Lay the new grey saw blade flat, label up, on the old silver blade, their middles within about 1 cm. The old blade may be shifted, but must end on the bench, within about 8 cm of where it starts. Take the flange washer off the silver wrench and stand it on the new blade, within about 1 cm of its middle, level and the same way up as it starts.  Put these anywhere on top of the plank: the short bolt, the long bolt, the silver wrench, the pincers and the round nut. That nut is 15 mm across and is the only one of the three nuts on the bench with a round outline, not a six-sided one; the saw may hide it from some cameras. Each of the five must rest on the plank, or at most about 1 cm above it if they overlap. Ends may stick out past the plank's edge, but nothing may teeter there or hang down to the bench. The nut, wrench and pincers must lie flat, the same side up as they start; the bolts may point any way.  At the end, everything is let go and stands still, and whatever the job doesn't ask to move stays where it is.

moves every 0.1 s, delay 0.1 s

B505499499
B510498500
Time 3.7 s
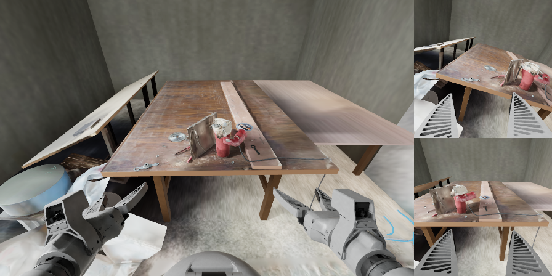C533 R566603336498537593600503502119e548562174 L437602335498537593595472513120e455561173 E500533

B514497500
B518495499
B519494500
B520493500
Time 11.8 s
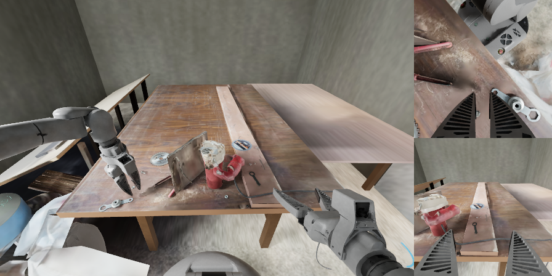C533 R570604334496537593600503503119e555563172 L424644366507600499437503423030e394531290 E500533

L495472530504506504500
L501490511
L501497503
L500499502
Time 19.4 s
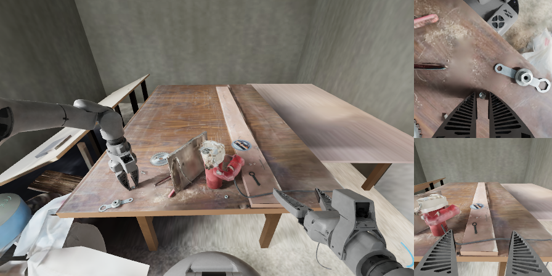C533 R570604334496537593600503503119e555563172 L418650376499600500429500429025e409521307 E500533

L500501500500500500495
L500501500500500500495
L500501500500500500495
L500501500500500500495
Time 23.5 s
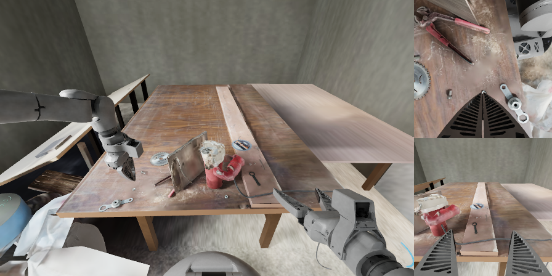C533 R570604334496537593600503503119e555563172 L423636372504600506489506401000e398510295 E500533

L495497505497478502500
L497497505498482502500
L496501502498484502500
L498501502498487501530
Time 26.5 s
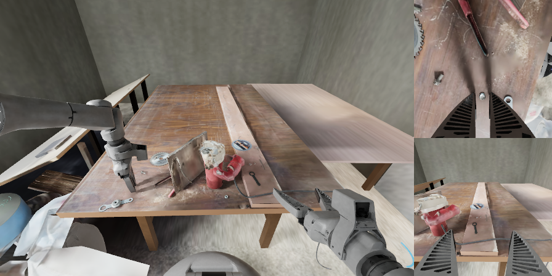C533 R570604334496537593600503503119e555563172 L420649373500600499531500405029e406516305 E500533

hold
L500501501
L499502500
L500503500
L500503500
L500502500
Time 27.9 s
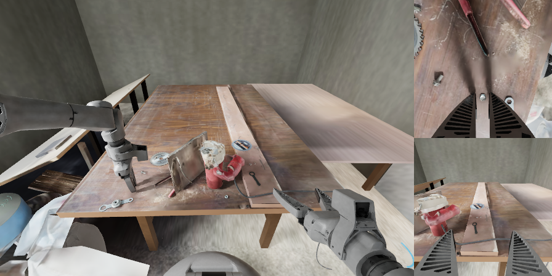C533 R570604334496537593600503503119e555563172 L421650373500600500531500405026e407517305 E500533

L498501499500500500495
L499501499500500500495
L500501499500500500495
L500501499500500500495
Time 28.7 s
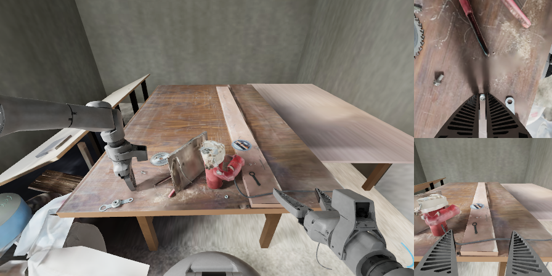C533 R570604334496537593600503503119e555563172 L421650374500600500530500405013e406517305 E500533

L499501498499500500495
L497501498500500500507
L498501498
L499501498
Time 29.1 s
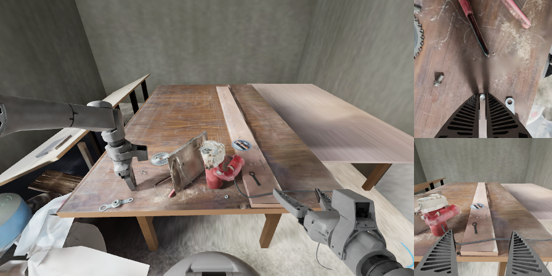C533 R570604334496537593600503503119e555563172 L421650374500600500531500405013e407517305 E500533

L499501498
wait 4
L499499499
L499498499
L499496498
L498494499
L497493499
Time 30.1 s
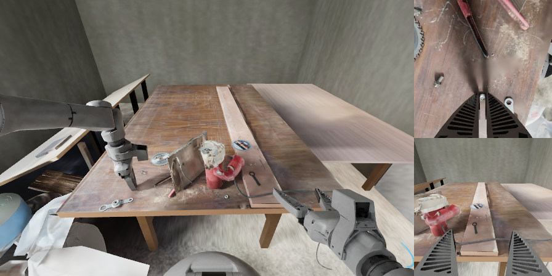C533 R570604334496537593600503503119e555563172 L421649373501600500530500405013e406516304 E500533

L497494499
L497496499
L496498499
L496500499
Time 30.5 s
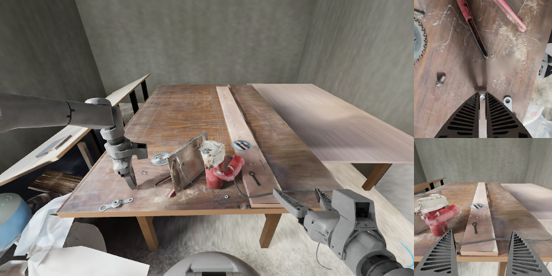C533 R570604334496537593600503503119e555563172 L421647374501600500530500405013e406515304 E500533

L497500499
L497500499
L497500499
L497500499
L497500499
L498500499
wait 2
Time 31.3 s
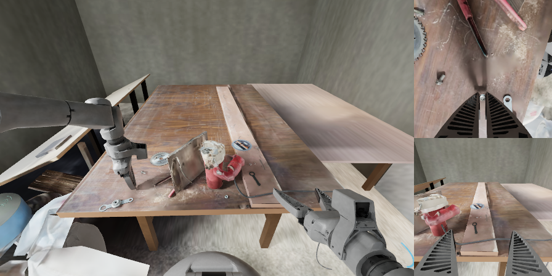C533 R570604334496537593600503503119e555563172 L421647373500600500530500405013e406515304 E500533

L499492500
L499485500
L501476500500502499500
L502470498500503499500
L506476497500507497500
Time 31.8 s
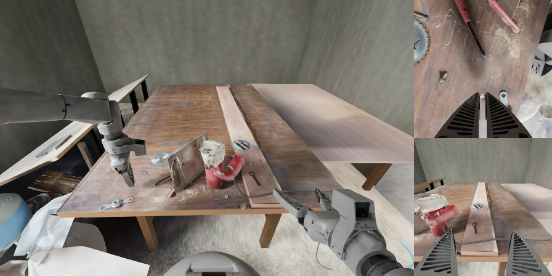C533 R570604334496537593600503503119e555563172 L421640372500600499529499404013e404512302 E500533

L509485495500510495500
L509494493500510494500
L508499494500509495500
L505501496500505497500
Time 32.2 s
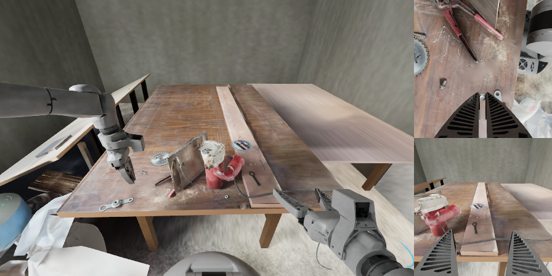C533 R570604334496537593600503503119e555563172 L424635370506600499517498401013e401509298 E500533

L502500499
hold
hold
hold
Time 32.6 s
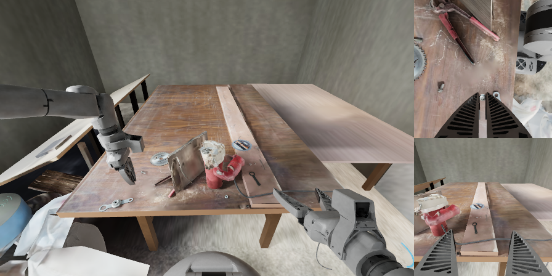C533 R570604334496537593600503503119e555563172 L424635369508600499514498401013e400509298 E500533

B505499499
B510498499
B514497500
B518496500
B520495499
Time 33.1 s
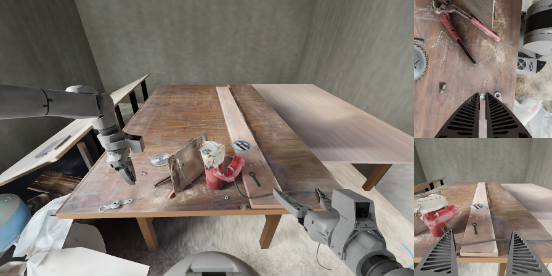C533 R570604335496537593600503503119e555563173 L425635370508600499514498401013e400509298 E500533

B520494499
B521494500
B521493500
B521494500
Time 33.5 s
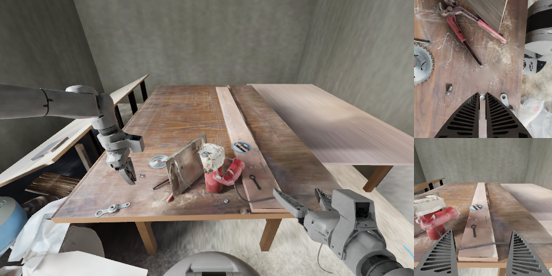C533 R565604340497537593600503502119e547563178 L420635378508600499512498401013e395509306 E500533

B521494500
B521494499
B521494499
B521493500
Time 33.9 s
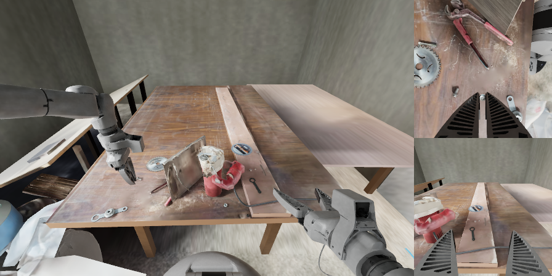C533 R562603337496537593600503503119e546562175 L417634373508600499513498401013e392508301 E500533

B520493500
B520493500
B520493499
B521494499
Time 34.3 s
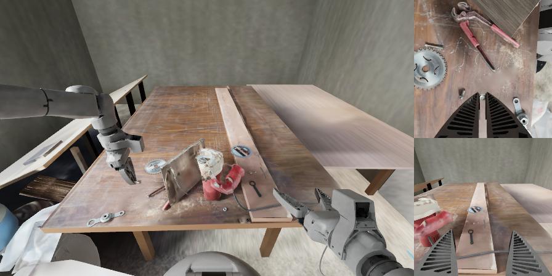C533 R569604338497537593600503503119e553563176 L424635374508600499513498401013e399509303 E500533

B521494500
B521494500
B521494499
B521494500
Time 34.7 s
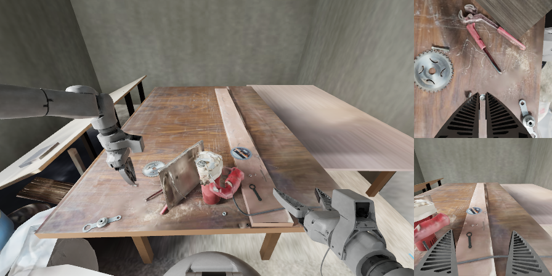C533 R568604338497537593600503503119e551563176 L423635374508600499513498401013e398509303 E500533

B521494500
B521494500
B521493499
B520493499
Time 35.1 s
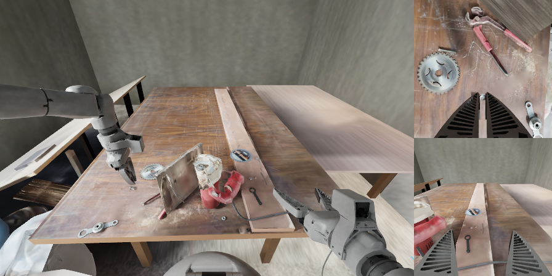C532 R568603338497537593600503503119e552562176 L423634374508600499513498401013e398508303 E500533

B520493500
B520494500
B521494500
B521494499
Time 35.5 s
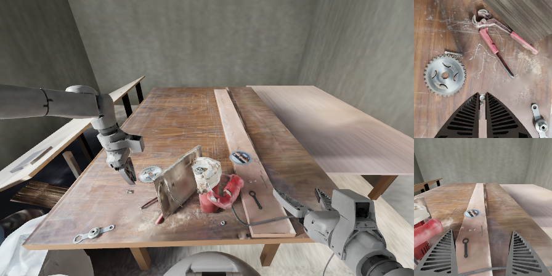C533 R568606339497537593600503503119e551565177 L422637375508600499513498401013e397511303 E500533

B521494499
B521493500
B521493500
B521493499
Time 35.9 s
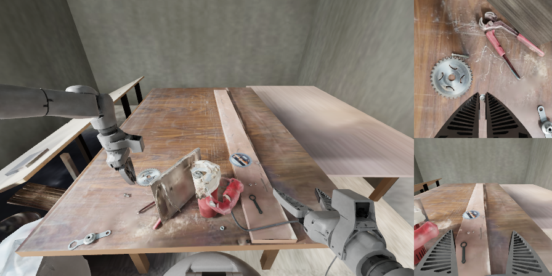C533 R570603338497537593600503502119e553562176 L425634375508600499513498401013e399508303 E500533

B521494499
B521494500
B520494500
B520494500
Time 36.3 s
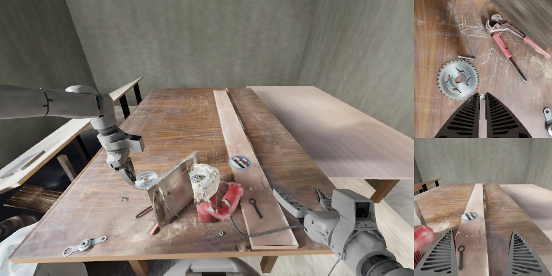C533 R568606339496537593600503503119e552565177 L422637374508600499514498401013e398512303 E500533

B520494500
B521494499
B521494499
B521493499
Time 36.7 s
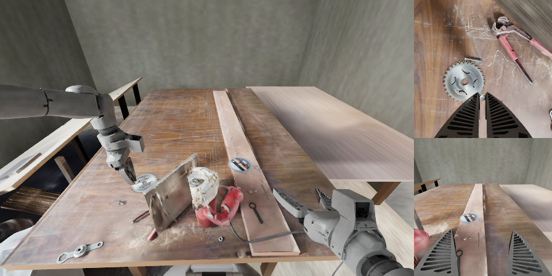C533 R564606337497537593600503502119e547565175 L419637374508600499512498401013e394511302 E500533

B521493500
B521493500
B521494500
B521494500
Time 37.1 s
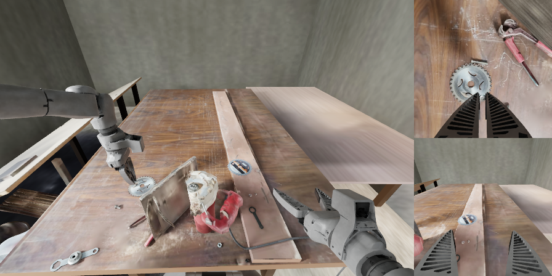C533 R567602337496537593600503503119e551561175 L421633373508600499513498401013e397508301 E500533

B520494499
B520494500
B520494500
B521494500
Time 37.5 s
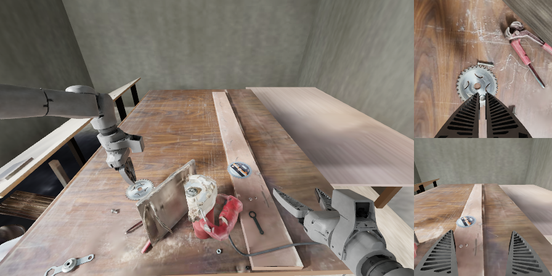C533 R571605333496537593600503503119e555564171 L425636369508600499514498401013e401511297 E500533

B521493500
B521493499
B521493499
B521494500
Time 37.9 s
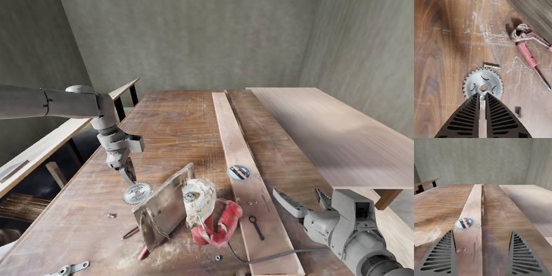C533 R567604337496537593600503503119e550563175 L421635373508600499513498401013e396509301 E500533

B521494500
B521494499
B521494499
B520494500
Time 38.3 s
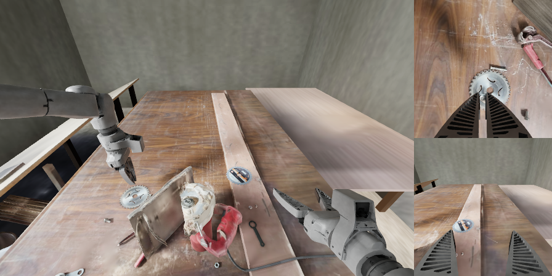C534 R567604339497537593600503502119e550563177 L422635376508600499513498401013e397509304 E500533

B520493500
B520493499
B521493500
B521494500
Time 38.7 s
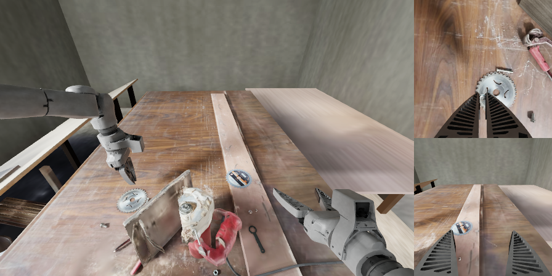C533 R568604339497537593600503503119e551563177 L423635375508600499513498401013e398509304 E500533

B521494499
B516495500
B511496500
B506497500
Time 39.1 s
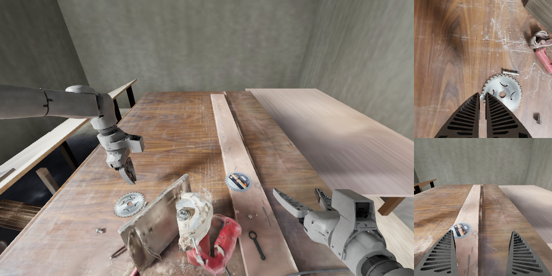C533 R570603337495537593600503504119e556562174 L424634371508600499515498401013e400509298 E500533

hold
hold
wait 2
L508500500500504500500
L515498501501507500500
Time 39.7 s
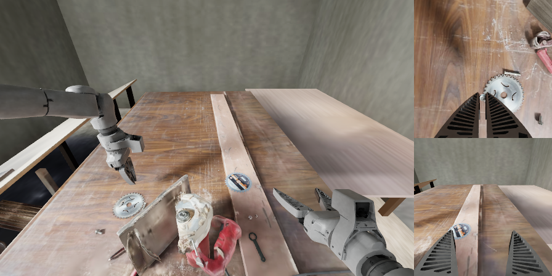C533 R570603337495537593600503504119e556562174 L424634370508600499514498401013e400509298 E500533

L526497502501512499500
L534495503502515499500
L545493504502519498500
L552491506502522498500
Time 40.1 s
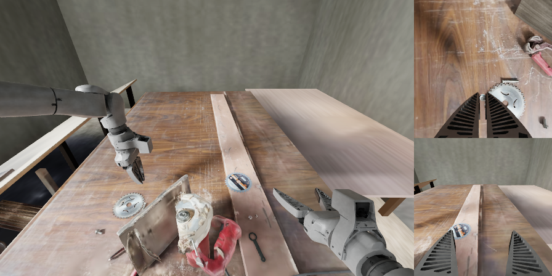C533 R570603337495537593600503504119e556562174 L435633371509600499497499400013e403508301 E500533

L560490507502525498500
L565490507502527497500
L568492505502527497500
L568493503502526497500
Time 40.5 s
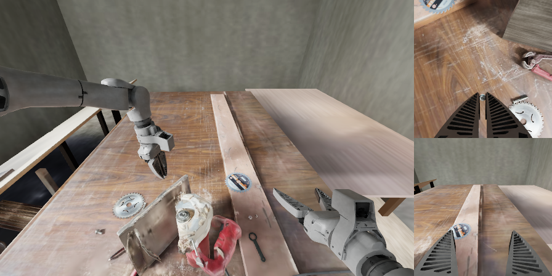C533 R570603337495537593600503504119e556562174 L459629375513599498462503407013e412507308 E500533

L568495497501525498500
L567498492501525500500e544496520
L567501486501523501500e547495517
L568499483502522501500
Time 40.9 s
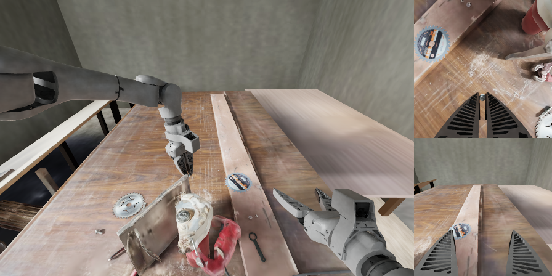C533 R570603337495537593600503504119e556562174 L486627373513599495433506426013e427506316 E500533

L565501478501520502500
L563502475501518503500
L556507474501516503500
L552509475500515503500
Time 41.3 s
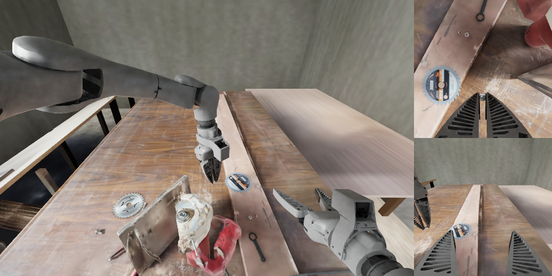C533 R570603337495537593600503504119e556562174 L511627366509599494416504446013e445506321 E500533

L544512477500513503500e550502499
L541515479500512503500e549503496
L533514486501510502500
L527518487500508501500
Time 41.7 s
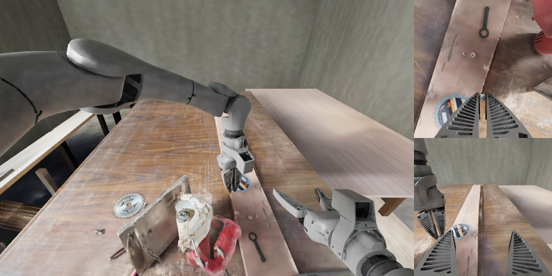C533 R570603337495537593600503504119e556562174 L530632357503600493407501463013e464508321 E500533

L516522490499505501500
L510522493499503501500e523510496
L505517496e518504496
L506509499
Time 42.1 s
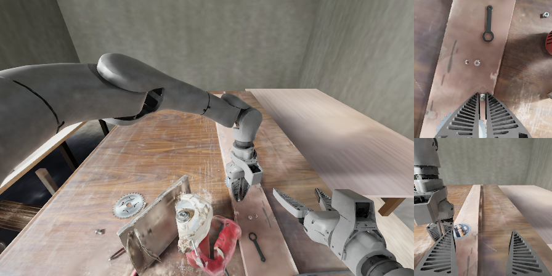C533 R570603337495537593600503504119e556562174 L534640355502600492405499467013e472512320 E500533

L503504500500501499518
L501503499500500500518
L500502499500500500511
hold
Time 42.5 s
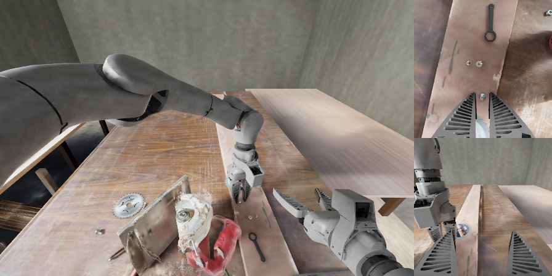C533 R570603337495537593600503504119e556562174 L535641355502600492405500468029e474513320 E500533

hold
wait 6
L498493501
L497485502
L490476507500496498536
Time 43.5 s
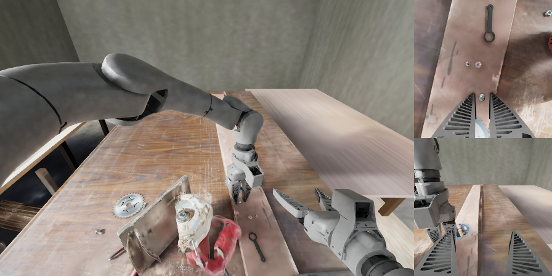C533 R570603337495537593600503504119e556562174 L534640355502600492405499468030e471511320 E500533

L485471511500494497536
L473473520499492495519e470476502
L466477523498490494500e464479502
L457482527498488493500
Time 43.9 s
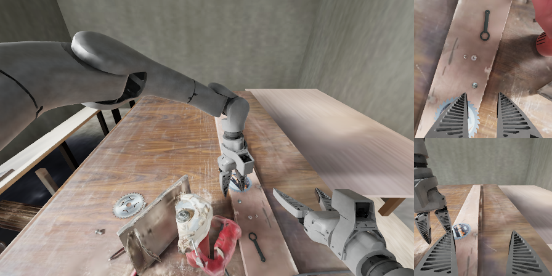C533 R570603337495537593600503504119e556562174 L526632359508599491409503460065e462505320 E500533

L454486527497487492500
L449491526496485493500
L448493526496484493500
L442496520496482494500
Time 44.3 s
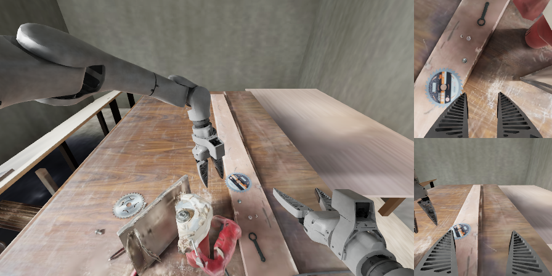C533 R570603337495537593600503504119e556562174 L506627369519598489419510443065e445503320 E500533

L436499512495479496500
L434500501495477498500
L433501495496475500500
L437501486497475503500
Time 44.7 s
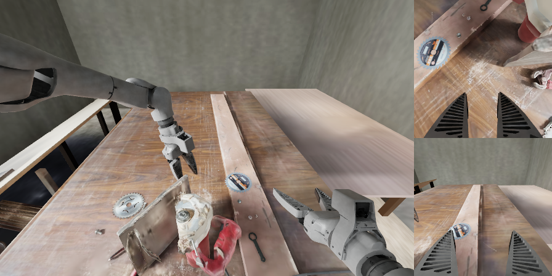C533 R570603337495537593600503504119e556562174 L480629370526596489440507421065e426503315 E500533

L441501480497475504500
L449500479498477504500e454494466
L454501480499479504500e458498465
L459503480500481503500
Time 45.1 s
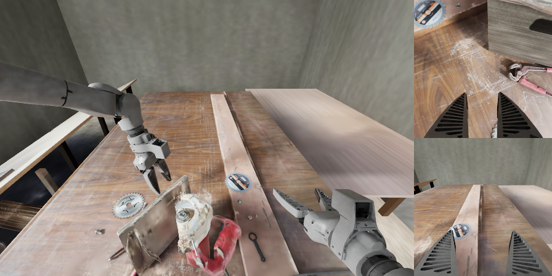C533 R570603337495537593600503504119e556562174 L454632359522597494473500404065e407500301 E500533

L463503483500483503500
L470501487501485503500
L473501489501487503500
L479500492501489502500
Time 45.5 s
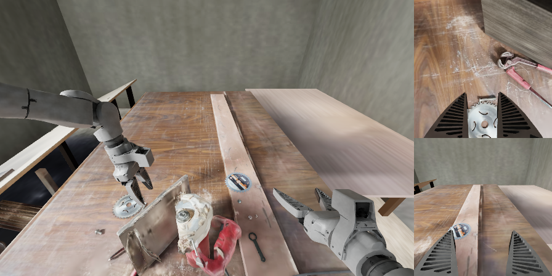C533 R570603337495537593600503504119e556562174 L442634352519598497492498400065e398500292 E500533

L484500495502491502500
L492499498502495501500
L498498501
L500498503
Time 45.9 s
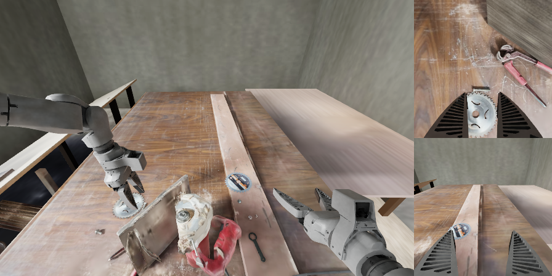C533 R570603337495537593600503504119e556562174 L437635349517599500503500400065e394501286 E500533

L500498502
L500498502
L500498502
L500498502
L500498502
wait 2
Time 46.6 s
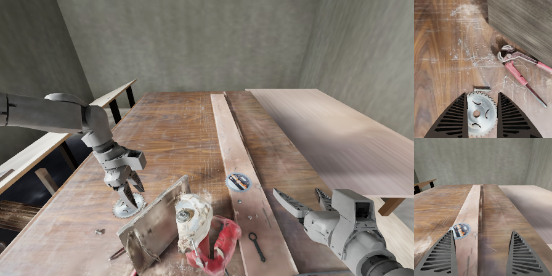C533 R570603337495537593600503504119e556562174 L437635350517599501503500400065e394501286 E500533

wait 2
L501507500
L502513500500501500500
L503518499
L504518500
L504512499
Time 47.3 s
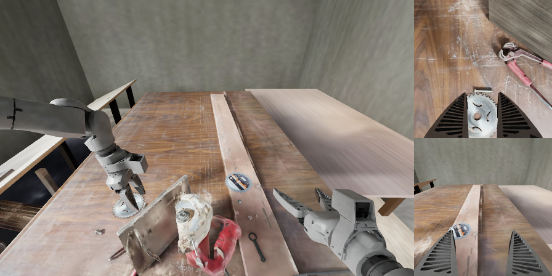C533 R570603337495537593600503504119e556562174 L437639350516599501502501400065e395502288 E500533

L504511499
L504511500
L503510499499501500500
L503508499
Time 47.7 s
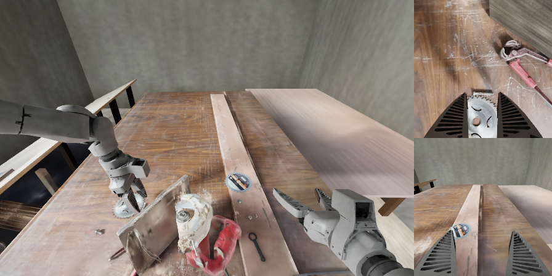C533 R570603337495537593600503504119e556562174 L438644350516599501502500400065e396504291 E500533

L504507500
L504507500
L503506500
L503506499
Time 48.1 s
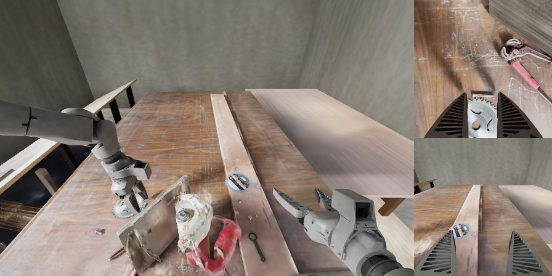C533 R570603337495537593600503504119e556562174 L438646350516599500501500400065e397505292 E500533

L503505500
L503504500
L503503500
L503502500
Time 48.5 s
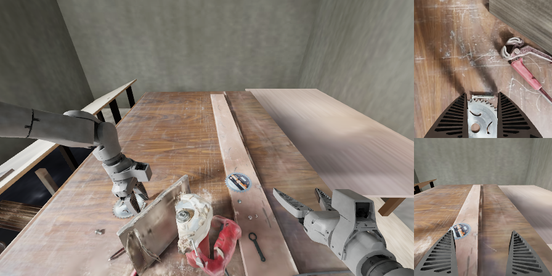C533 R570603337495537593600503504119e556562174 L439648350516599500501500400065e397505293 E500533

L502502500500500499495
L502501500500500499495
L502501500500500499495
L501501500500500499495
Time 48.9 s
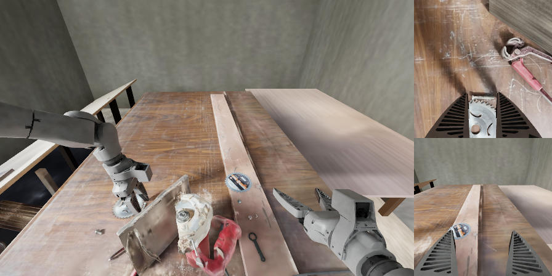C533 R570603337495537593600503504119e556562174 L439648350516599500501500400060e397506293 E500533

L501501500500500500495
L501501500500500500495
L501501500500500500495
L501501499499500500495
